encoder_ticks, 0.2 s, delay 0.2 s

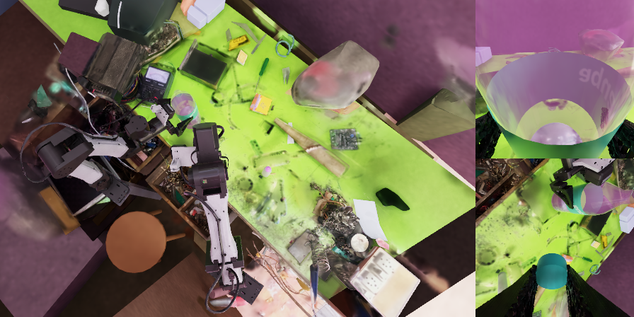R joints 43 117 148 -93 -6 -87, 301 5 616, 26 40 -88, 68 57 46, 29. L joints -16 93 21 62 0 0, 392 198 424, 94 -27 -18, -28 -96 1, 93. Camera 198 -189 1506, 15 11 -98, 58 -82 0
2538,3382,3730,995,1979,1053,29,1870,3110,2291,2749,2049,2052,93

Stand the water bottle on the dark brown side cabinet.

2538,3382,3730,996,1979,1053,0,1864,3113,2313,2751,2054,2056,94
